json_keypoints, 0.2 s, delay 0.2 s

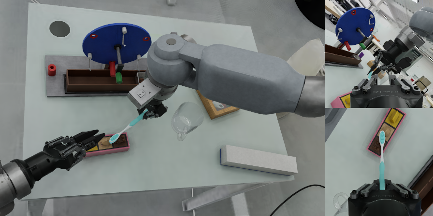R 513 -58 65, 3 -5 -100, 80 60 -1, 12. L 430 81 150, 50 -86 -9, -58 -41 71, 27. Camera 161 195 880, 40 -33 -86, -13 -94 31
{"right": {"points": [509.0, -51.3, 184.6, 499.8, -67.5, 65.0, 525.3, -48.0, 64.7]}, "left": {"points": [370.2, 184.3, 160.8, 416.7, 71.3, 166.6, 444.0, 90.8, 133.1]}}

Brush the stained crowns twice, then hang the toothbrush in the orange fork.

{"right": {"points": [510.0, -63.8, 184.7, 503.1, -80.2, 65.2, 525.8, -62.8, 64.9]}, "left": {"points": [370.4, 184.5, 160.9, 416.7, 71.4, 166.7, 444.2, 91.0, 133.0]}}
